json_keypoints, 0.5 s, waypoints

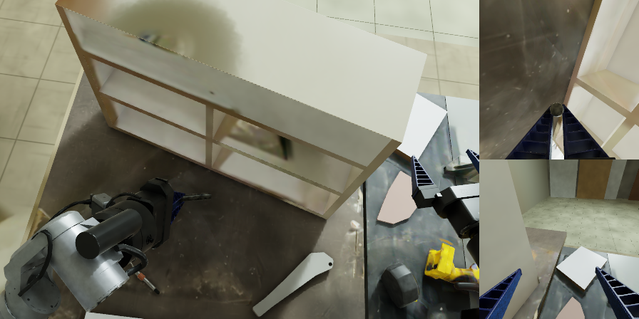R 535 -322 218, 94 25 -25, 26 -97 0, 103. L 446 131 72, 61 -28 -74, 78 0 63, 14. Camera 195 45 829, 42 -2 -91, 11 -99 8
{"right": {"points": [423.1, -352.7, 247.0, 519.3, -262.8, 217.5, 551.5, -382.0, 217.5]}, "left": {"points": [373.5, 164.7, 161.3, 459.4, 131.3, 82.6, 433.2, 131.3, 61.3]}}

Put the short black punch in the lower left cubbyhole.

{"left": {"points": [400.7, 203.6, 148.3, 478.9, 175.1, 61.3, 463.9, 164.4, 53.6]}}
